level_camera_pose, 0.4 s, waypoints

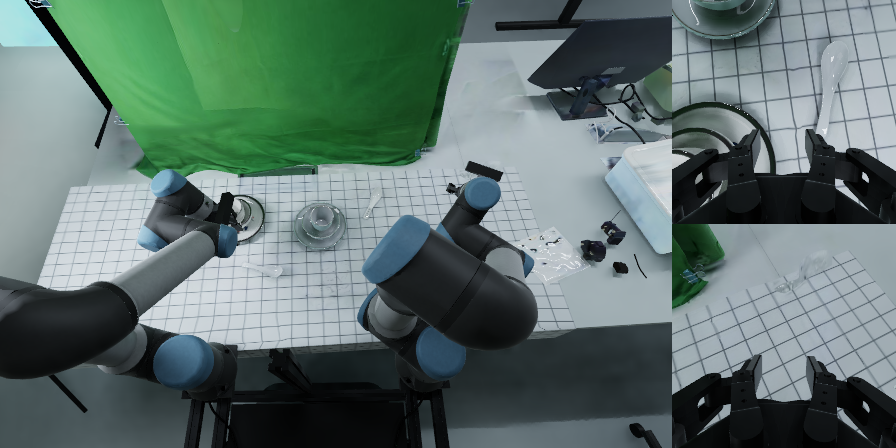R 405 918 589, 23 83 51, 91 0 -41, 42. L -301 982 484, 37 93 -3, -6 -1 -100, 42. Camera 1088, 1 88 47, 100 -1 0
R601730397523583551591500459042 L425746371537593497494499400042

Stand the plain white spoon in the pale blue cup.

L429757356554583486475500403042
